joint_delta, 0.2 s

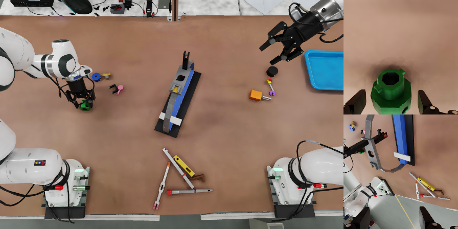R joints 5 -15 -4 -125 45 86 12, 376 -315 426, -32 71 -63, -39 -70 -59, 69. L joints 1 20 -4 -137 -1 127 -4, 352 501 30, -50 -2 -87, 4 -100 0, 73. Camera -88 36 1046, 36 0 -93, -1 -100 0

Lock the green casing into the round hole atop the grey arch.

R500500500500500498500501 L498512501506504504500501
